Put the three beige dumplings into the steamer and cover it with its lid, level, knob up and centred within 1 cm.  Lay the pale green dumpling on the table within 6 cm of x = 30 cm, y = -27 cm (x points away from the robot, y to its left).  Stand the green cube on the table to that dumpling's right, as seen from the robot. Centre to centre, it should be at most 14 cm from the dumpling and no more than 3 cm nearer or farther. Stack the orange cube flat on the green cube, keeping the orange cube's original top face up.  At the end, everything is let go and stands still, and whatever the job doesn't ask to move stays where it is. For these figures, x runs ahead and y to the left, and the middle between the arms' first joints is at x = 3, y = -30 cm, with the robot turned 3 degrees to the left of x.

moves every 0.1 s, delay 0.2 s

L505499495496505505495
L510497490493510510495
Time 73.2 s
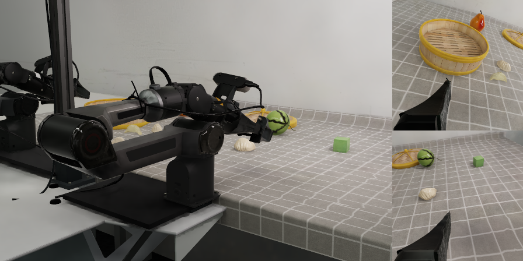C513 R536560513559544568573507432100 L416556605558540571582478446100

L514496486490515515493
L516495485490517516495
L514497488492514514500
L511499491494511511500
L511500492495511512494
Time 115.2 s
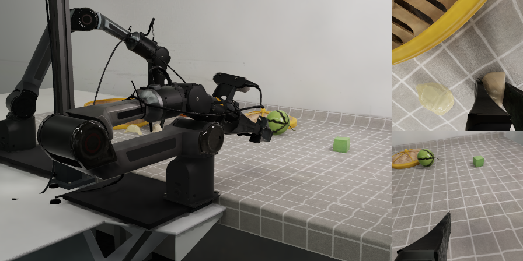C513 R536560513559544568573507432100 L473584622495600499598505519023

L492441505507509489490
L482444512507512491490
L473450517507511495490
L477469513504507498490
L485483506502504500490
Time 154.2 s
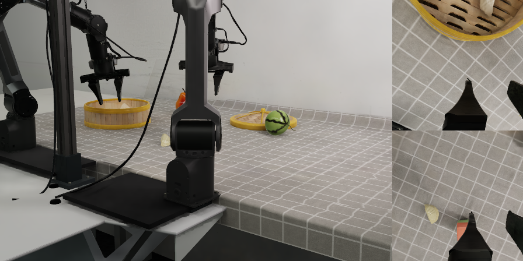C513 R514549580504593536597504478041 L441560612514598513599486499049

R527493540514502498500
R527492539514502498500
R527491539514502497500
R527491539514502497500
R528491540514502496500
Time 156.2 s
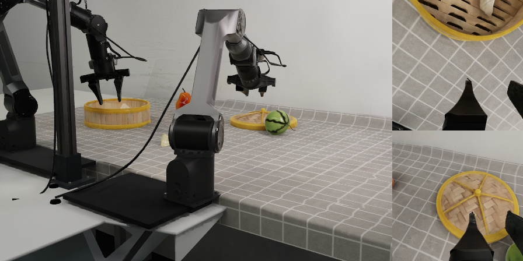C513 R550556629522558579596501473041 L441560612514598513599486499049

R504507502504500499500
R504506502504501499500
R504505502504501499500
R505504502504501499500
R505504502503500498500
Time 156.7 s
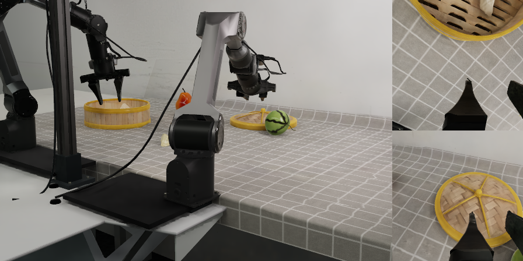C513 R551560630522554581596500474041 L441560612514598513599486499049

R505502501
R504499501
R504497500
R504496500
R504496500
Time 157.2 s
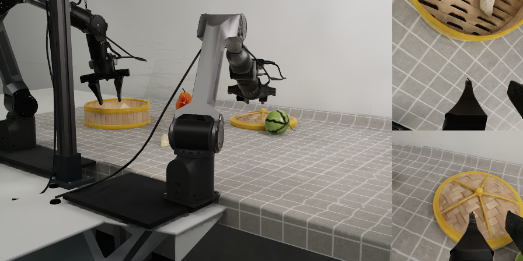C513 R551562631523552582597499474041 L441560612514598513599486499049

R504496500
R503496500
R502497501
R501498501
hold
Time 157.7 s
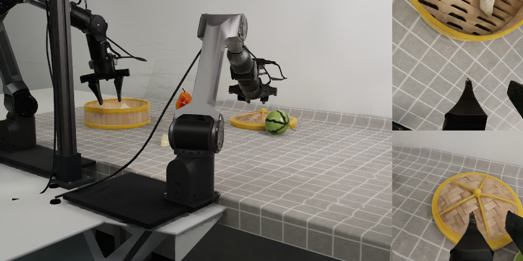C513 R552562630523551583596499473041 L441560612514598513599486499049

R500498501
hold
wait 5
R504505511
R507511521
R510518528
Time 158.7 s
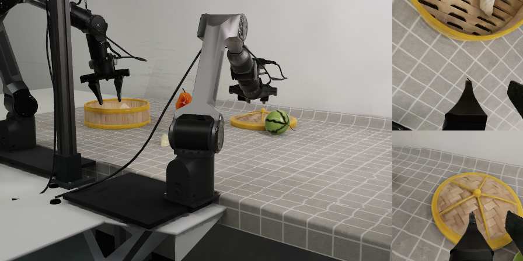C513 R552561631523551583596499473040 L441560612514598513599486499049

R510524529
R507521519
R506519517498500502500
R506517517
R506516517
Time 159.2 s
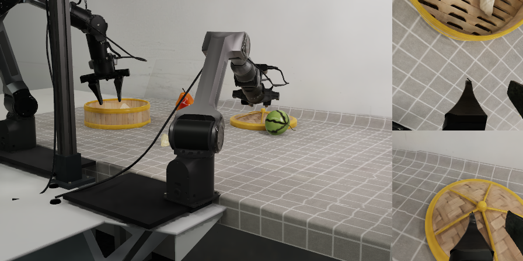C513 R555567642524549584596499473040 L441560612514598513599486499049

R504514510
R503513508497500501500
R503511508
R503510508
R502510507
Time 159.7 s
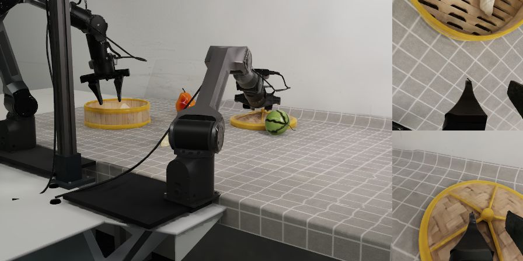C513 R557571648523549584596500473040 L441560612514598513599486499049

R502510506
R502510505
R501510505
R501509504
R501508502
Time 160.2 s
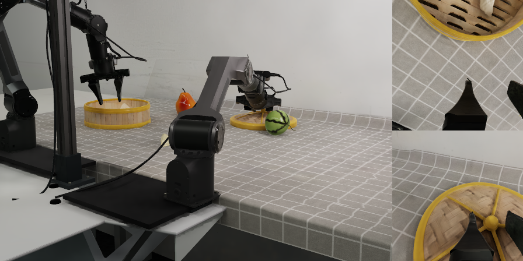C513 R559573652523549584596500473040 L441560612514598513599486499049

R500506500
R499506498
R499505498
R499505498
R499505498
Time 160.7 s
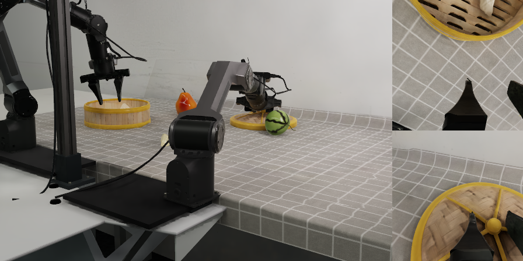C513 R559574653523549584596500473040 L441560612514598513599486499049

R499504498
R499503499
R500503499
hold
hold
hold
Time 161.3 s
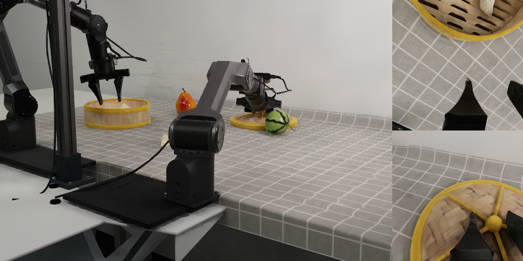C513 R559574653523551583596500473040 L441560612514598513599486499049

R500501500500500500460
R500501500500500500460
R500501500500500500474
R500501500500500500485
R500501500500500500485
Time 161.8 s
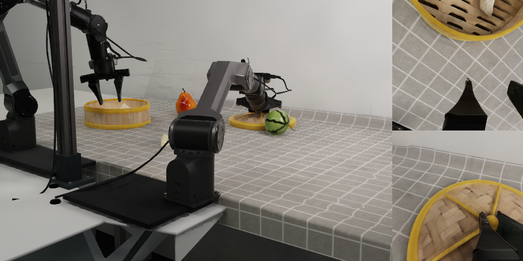C513 R559574653523551583596500473015 L441560612514598513599486499049

R499501500500500500485
R495488501
R491475502500498500490
R479468501500496500490
R468462500501494500490
R472465502503495499490
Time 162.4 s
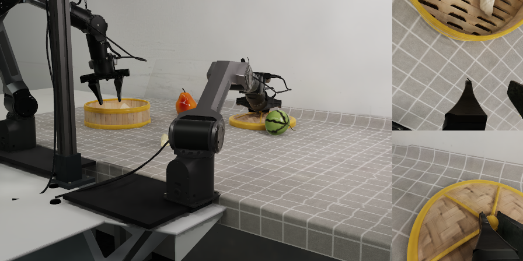C513 R559574652523552582596500473015 L441560612514598513599486499049

R481469504504496499490
R492474504504498499490
R498477503504499499490
R500477503504500499490
R500476503505500498490
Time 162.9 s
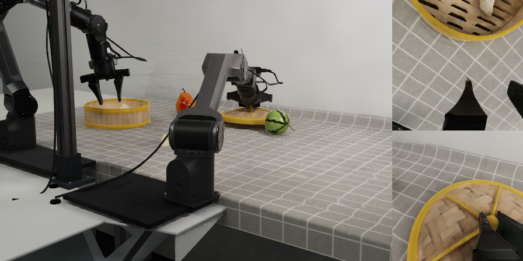C513 R550571652518555582598500478015 L441560612514598513599486499049

R500478503505500498490
R500483503504500499490
R500491502
R500498501
hold
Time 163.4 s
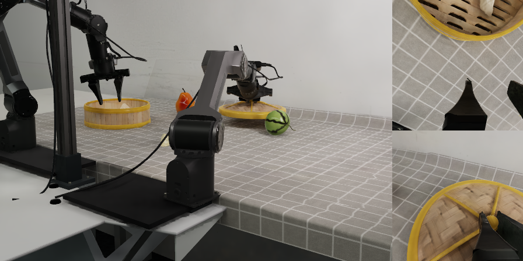C513 R550565652518552583598500478015 L441560612514598513599486499049

hold
hold
hold
hold
R489501495499499500490
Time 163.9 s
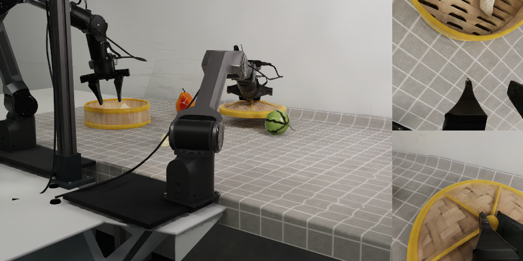C513 R551564653519551584598500478015 L441560612514598513599486499049

R478502489499498499490
R469501485500496499490
R462499485500495499490
R461498484501494499490
R462498483501494500490
R464498483501494500490
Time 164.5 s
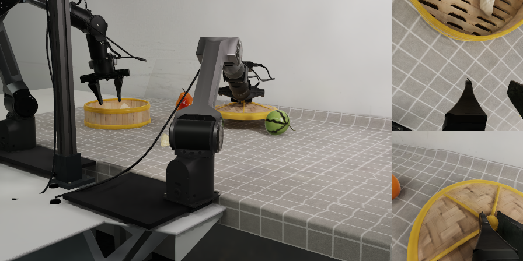C513 R542565647516552584598499482015 L441560612514598513599486499049

R464499483500494500490
R463499483500494500490
R463500483500494500490
R463501483500494500490
R463501483500494500490
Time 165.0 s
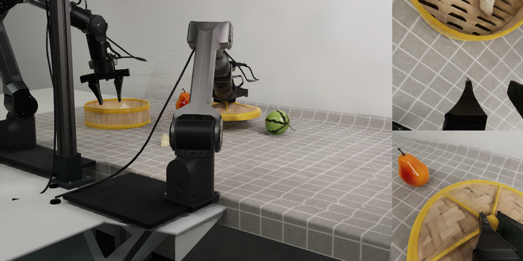C513 R527564640509551585599499489015 L441560612514598513599486499049

R463503483500494500490
R465505484500494500490
R476505489500495500490
R483512492500497500490
R488516494
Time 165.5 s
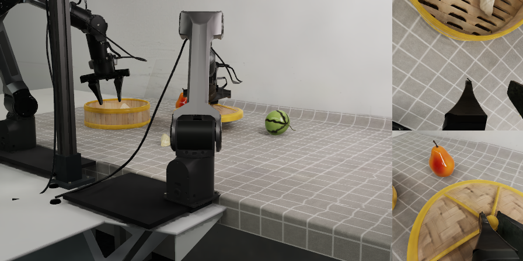C513 R512564633502551586600500498015 L441560612514598513599486499049

R491518495500498500490
R492518496
R494520497
R495522498
R497523498
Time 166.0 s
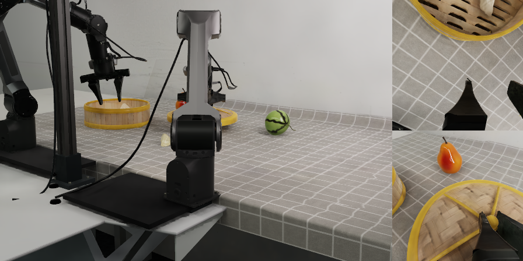C513 R508566631500549587600500500015 L441560612514598513599486499049

R497522498497499499490
R498522499
R498521499
R498518498498499500531
R498515498498499500531
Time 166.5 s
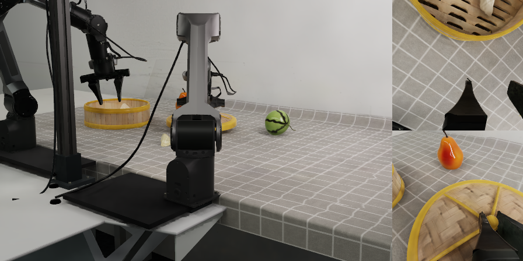C513 R508570631500549587600500500015 L441560612514598513599486499049

R498513498497499500524
R498516496496499500505
R499517496495500500500
R499517496495500500500
R499517496496500500500
